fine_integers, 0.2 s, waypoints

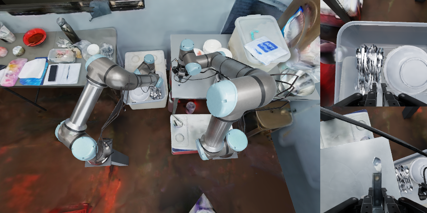R 493 -171 81, -1 0 -100, 28 96 0, 18. L 630 49 -185, 0 0 -100, -9 100 0, 11. Camera -142 7 1076, 38 -1 -92, -6 -100 -1
49308,-17138,8099,-4375,-31032,-12,1785,63012,4861,-18479,1423,-31353,39,1110

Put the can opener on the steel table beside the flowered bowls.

49601,-16698,8582,-3297,-31165,-8,37,62992,4878,-18492,1390,-31384,-37,1247
